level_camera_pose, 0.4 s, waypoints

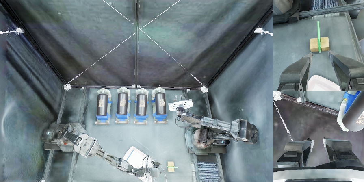R 301 1031 474, 9 57 82, -96 27 -8, 20. L 169 1153 28, 86 50 8, 2 12 -99, 29. Camera 1260, 1 89 45, 100 -1 0
R575758369509557582404527492020 L542788257586550508502512401029

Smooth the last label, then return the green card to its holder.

L542786257587548508502512401030
